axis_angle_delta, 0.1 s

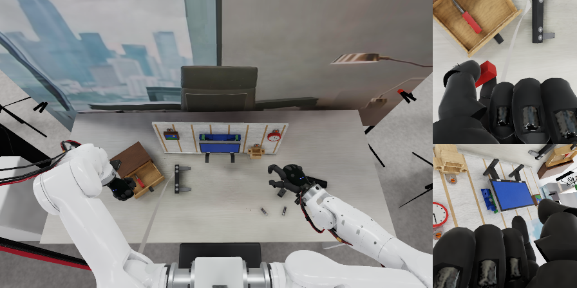R 358 -206 279, 5 85 -52, -99 -2 -14, 23, tips -18 -132 192, -8 -160 191, -19 -118 105, -9 -115 98, 5 -116 88. L 357 381 185, 39 19 -90, -60 -69 -41, 12, tips -11 145 196, -9 160 188, -13 122 113, 1 121 103, 13 122 91. Camera 22 -5 1233, 45 1 -89, -2 -100 -2

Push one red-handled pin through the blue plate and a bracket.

right position: 0.0 0.0 0.0; gripper: 2.5; thumb: 0.0 0.0 0.0; index: 0.0 0.1 0.0
left position: -0.4 -1.4 1.6; rotation: -0.42 -0.16 0.89 24.1; gripper: 0.0; thumb: 0.0 0.0 0.0; index: 0.0 0.0 0.0; ring: 0.0 0.0 0.0; little: 0.0 0.0 0.0
